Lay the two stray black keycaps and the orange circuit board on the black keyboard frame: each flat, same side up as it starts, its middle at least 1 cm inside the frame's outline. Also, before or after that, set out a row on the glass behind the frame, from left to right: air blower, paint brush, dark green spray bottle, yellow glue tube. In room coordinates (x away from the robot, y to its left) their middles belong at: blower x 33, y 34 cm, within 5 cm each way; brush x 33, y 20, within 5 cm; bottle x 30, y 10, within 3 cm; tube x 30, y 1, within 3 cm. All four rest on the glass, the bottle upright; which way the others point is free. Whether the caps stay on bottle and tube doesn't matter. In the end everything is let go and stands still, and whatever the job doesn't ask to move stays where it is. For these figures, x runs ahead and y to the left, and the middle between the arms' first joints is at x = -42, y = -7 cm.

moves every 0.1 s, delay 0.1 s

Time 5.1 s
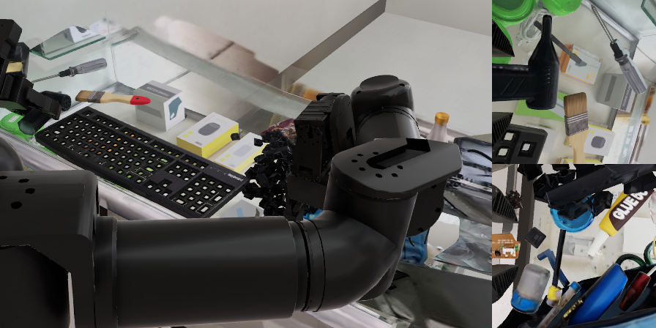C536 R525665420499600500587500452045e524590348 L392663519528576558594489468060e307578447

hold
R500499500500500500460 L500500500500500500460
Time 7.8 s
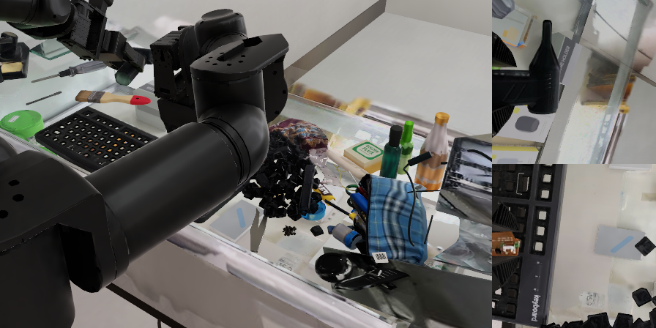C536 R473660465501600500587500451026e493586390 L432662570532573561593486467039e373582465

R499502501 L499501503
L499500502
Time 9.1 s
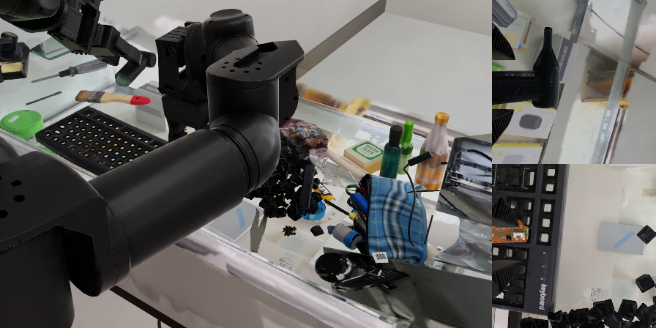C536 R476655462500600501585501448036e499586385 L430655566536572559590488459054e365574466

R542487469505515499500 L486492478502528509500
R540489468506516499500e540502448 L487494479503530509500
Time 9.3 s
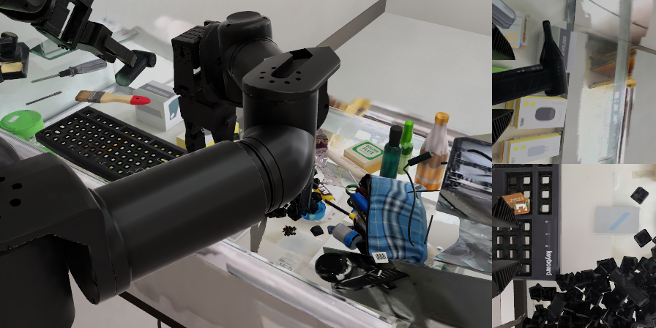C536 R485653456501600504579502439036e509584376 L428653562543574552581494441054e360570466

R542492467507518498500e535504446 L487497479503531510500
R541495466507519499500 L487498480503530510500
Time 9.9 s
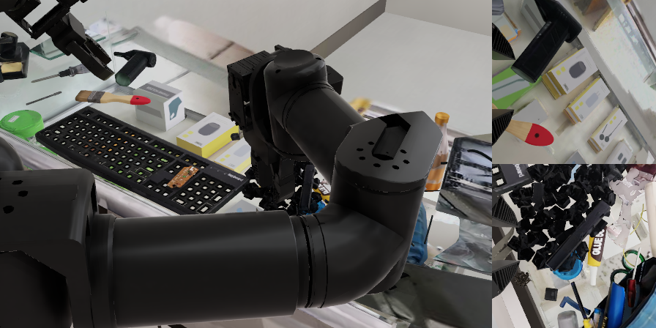C536 R512651436508598515549509413036e525586344 L421653547553582522523510403054e355564465

R531502478503510500500 L492504480503525508500
R525503482502506500500 L493506481503520506500
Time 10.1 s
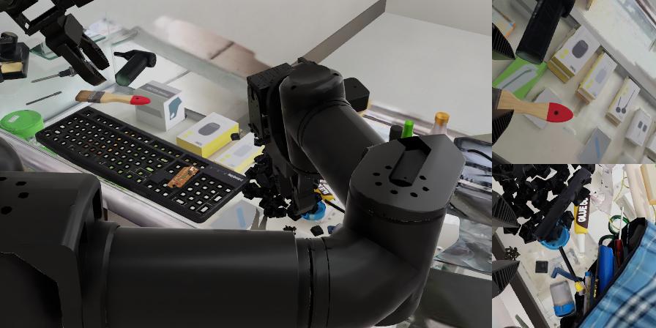C536 R520652430510598517541511409036e527586336 L419654543552585512501513401054e355564465

R516503489 L495506484502513504500e492500500
R510502493 L496506487500507502500
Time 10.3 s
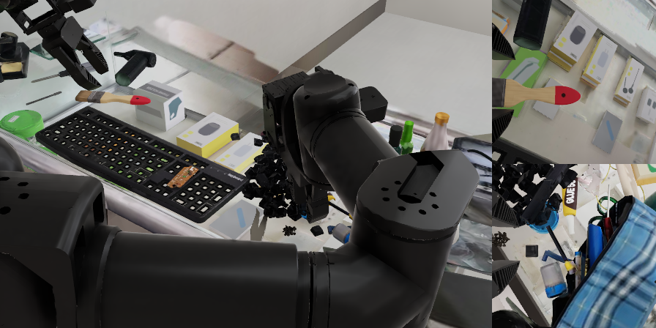C536 R524652427511598518538512408036e527586332 L418655539549587508488515402054e354564464

R504501497 L500502493
R503500498 L501499497
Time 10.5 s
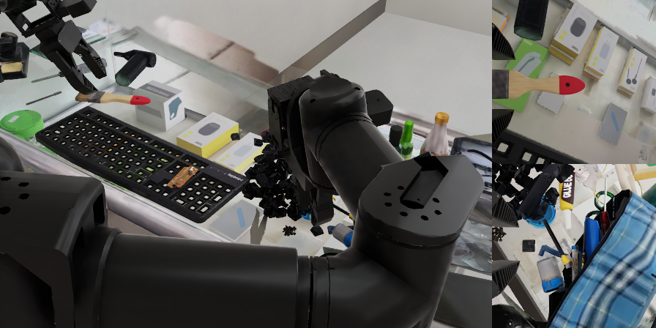C536 R525653426511598518538513408036e527586331 L417656537548587506484515402054e353564464

hold
hold
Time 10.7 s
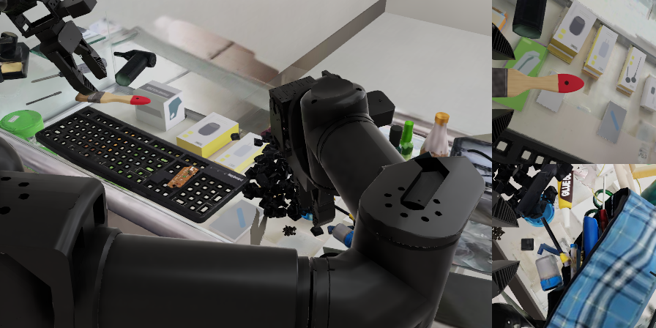C536 R526653426511598518537513408036e527586331 L418656537549587505484515402054e353564464

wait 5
R500507502500500500494 L502506502
R501515503500499500494 L505511504
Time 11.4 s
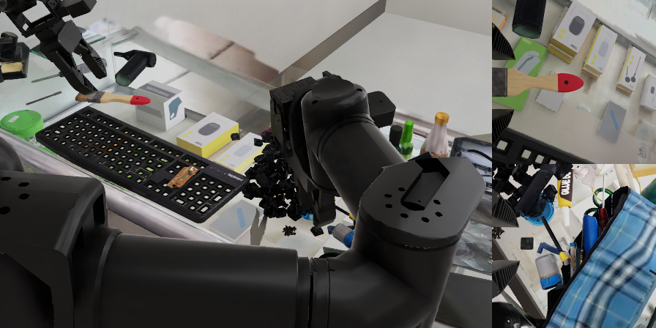C536 R526653426511598518537513408036e527586331 L418656537549587505484515403054e353565465

R501523503500499500495 L507517503
R502526503 L509518502
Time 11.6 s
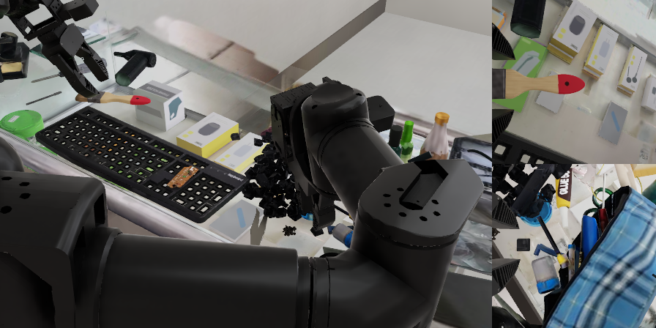C536 R526656427511598519538513408032e527587331 L419659537549587505483515403054e354567465

R501521502 L507515501
R500514501 L506510501
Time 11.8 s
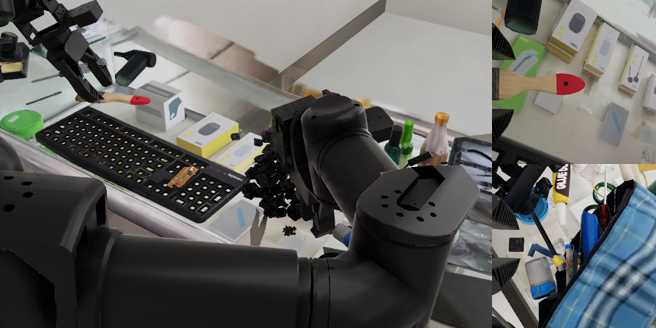C536 R527661428511598519538513409031e527588332 L420662537549587505483515403054e356569466

R500507501 L504504501
R500503500 L502501501
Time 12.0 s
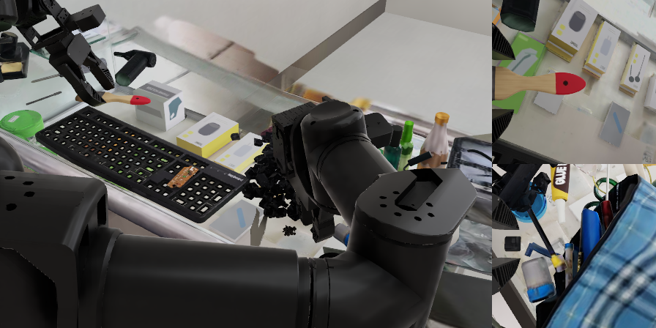C536 R527663428511598519538513409031e527589333 L421664537549587505483515402054e357571466

hold
R500502500
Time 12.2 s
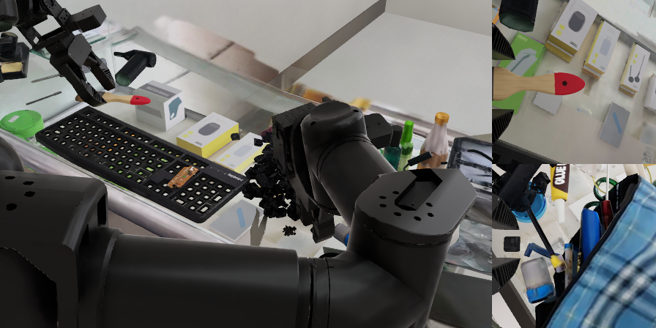C536 R527663428511598519538513409031e527589333 L421664538549587505483515403054e357571466

R499502500
R499502500
R500502500
hold
R499502500
R499501499499500500470 L500499500500500500460
R499500499499500500470 L500498500500500500460
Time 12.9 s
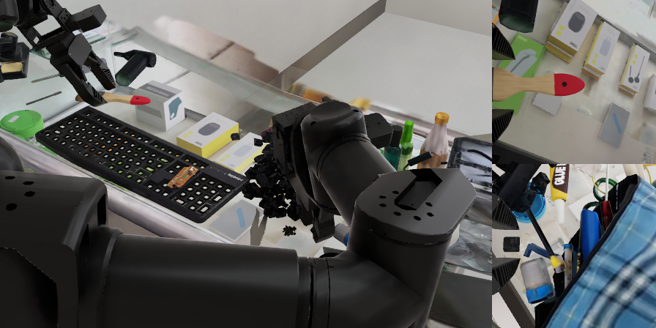C536 R527663428511598519538513408027e527589333 L421664538549587505484515403051e357571466

R499500500500500500478 L500499500500500500460
R499500500500500500486 L499500499500500500463
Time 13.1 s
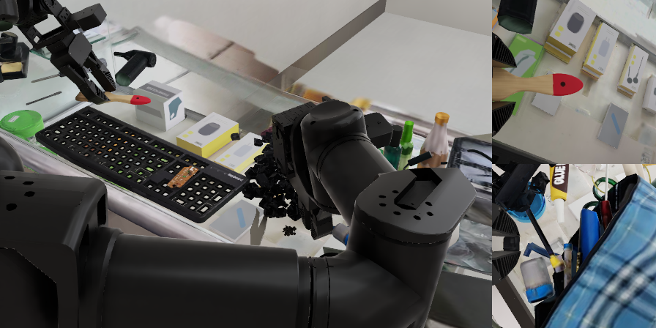C536 R527663428511598518538513408016e527589333 L422663538549587505484515403038e357571466

R499500500500500500486 L499500499500500501463
R499500500500500500486 L499500499500500501463
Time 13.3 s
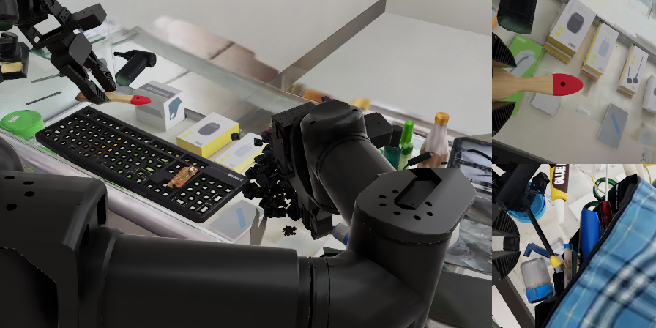C536 R527663428511598518538513408016e527589333 L422663538549587505484515403038e357571466

hold
hold
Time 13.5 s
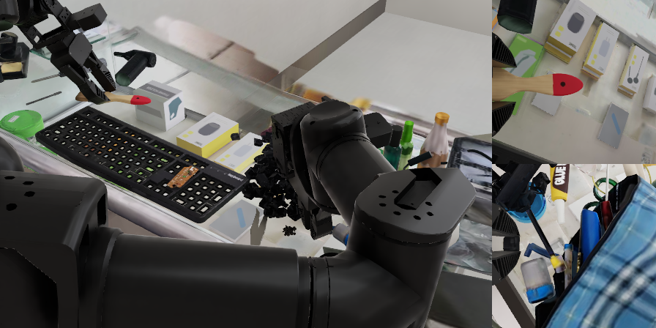C536 R527663428511598518538513408016e527589333 L422663538549587505484515403038e357570466

hold
R500494500 L499496500
R500488500 L499492500
R494477504 L504485502
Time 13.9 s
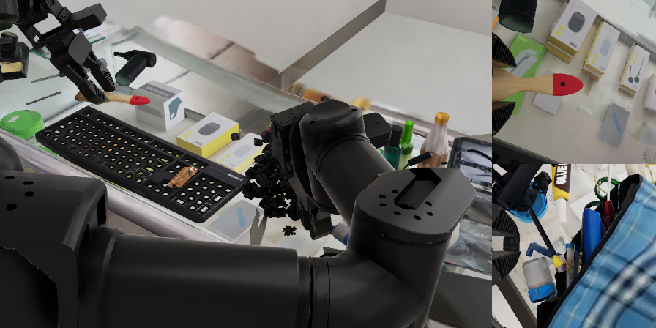C536 R527663427511598518538512408016e527589333 L421663537548587505483515403038e357570466

R488469508 L507482504
R470471519 L521484508502495499490
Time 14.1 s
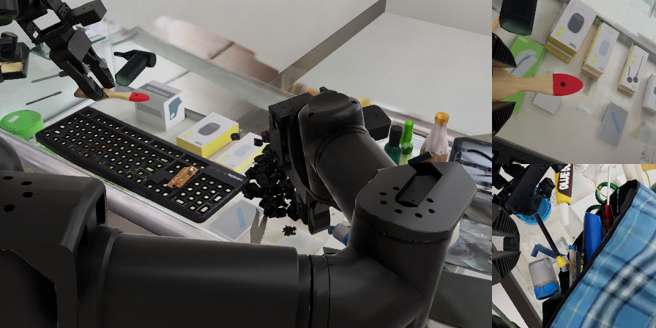C536 R525658428511598517538512408016e527588334 L422660537548588505483515402038e357568465

R456476526 L532486513503490499490
R445484529 L544490513503487499490
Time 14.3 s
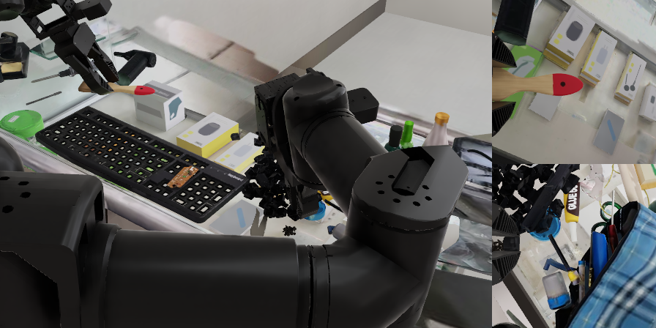C536 R519653432512598517537512408016e526587337 L426658540547588509489516402038e360567465

R446490529 L549494516504483499490
R445497528e486510541 L547501514503484499490
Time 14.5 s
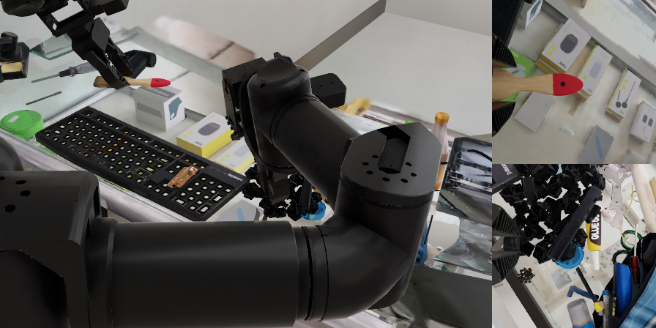C536 R507651438511598518537512408016e525587345 L435656543546587517500519402038e367567465

R446502528e483511543 L544505513503486499490
R452510524 L533509511502491499490
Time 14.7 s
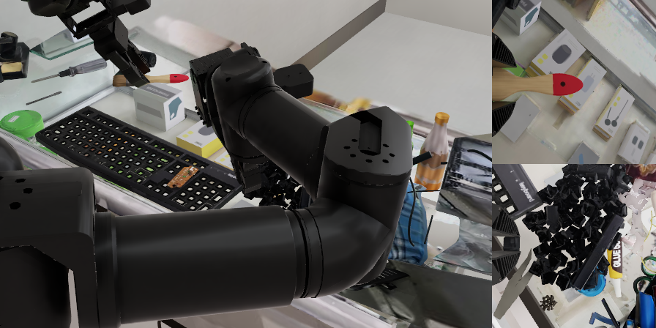C536 R496651444512598518538512408016e522589354 L444656546544586524512521403038e376570464

R461514520 L527511508501496499490
R478518511 L513513506
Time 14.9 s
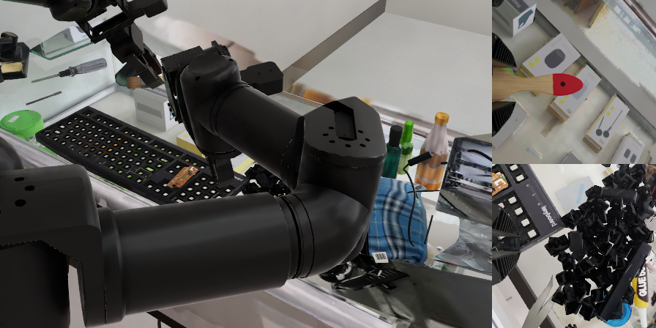C536 R487653449511598519538513409016e518591361 L451658548543586527516522404038e383575462

R489519506 L507513502
R499515502 L502509501
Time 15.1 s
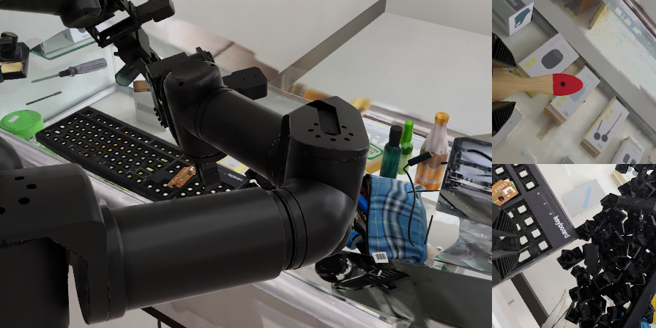C536 R482658451511598518538513409016e516593365 L452662549543586528518522404038e386581461

R499510501e499495503 L503505500
R501503501e500492502 L502502500
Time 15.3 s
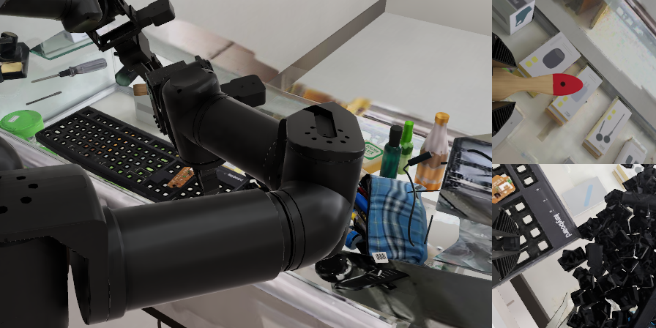C536 R482660451511598518538513409016e516594365 L452663549543586528518522404038e387582461

R502500500 L502500500
hold
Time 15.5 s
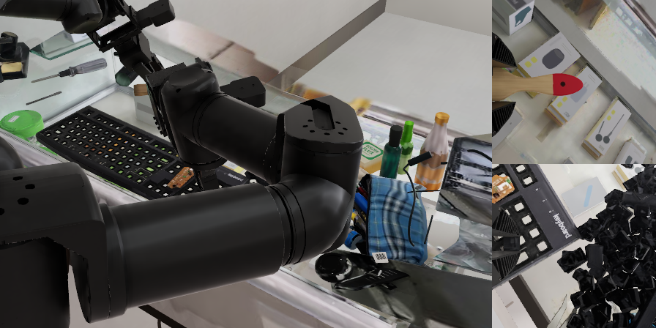C536 R482660451511598519538513409016e516592366 L453663549543586528518523404038e387582461

hold
L502500499
L502500499
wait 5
R501500500500500500514 L500500500500500500514
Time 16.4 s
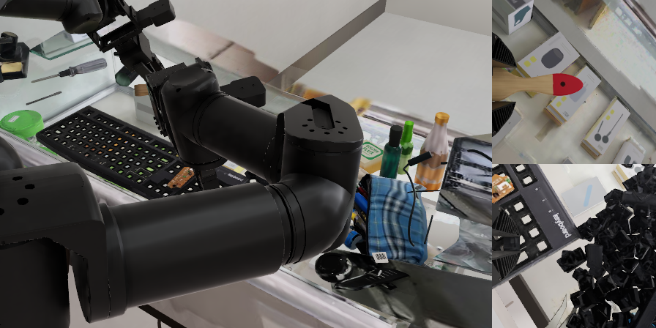C536 R482660451511598518538513409016e516592366 L453663549543586528518522404038e387582461

R500499500500500500514 L500500500500500500512
R500492500500500500511 L499495500500500500510
